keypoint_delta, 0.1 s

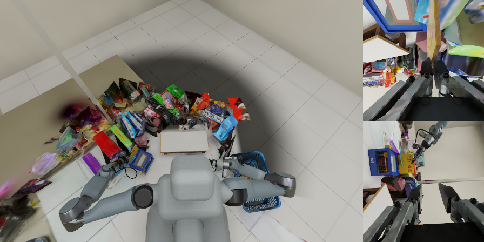R 90 1278 346, -99 0 14, 0 -100 0, 30. L -424 1389 439, 31 65 69, -91 0 41, 4. Camera 1647, 0 88 47, 100 1 0

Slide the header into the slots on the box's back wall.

R500500500500504500500495500 L500504501503501498494501502
